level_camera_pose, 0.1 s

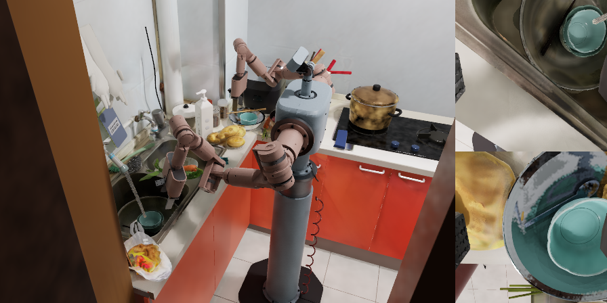R 55 1050 1986, -5 100 -1, 36 3 93, 82. L -245 1056 1216, -30 95 11, -30 -20 93, 82. Camera 1394, 0 56 83, 100 0 0
R514762746495600499536503593082 L439764554470595511470480593082

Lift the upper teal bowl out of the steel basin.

R514762747 L437765556472595510468481593042
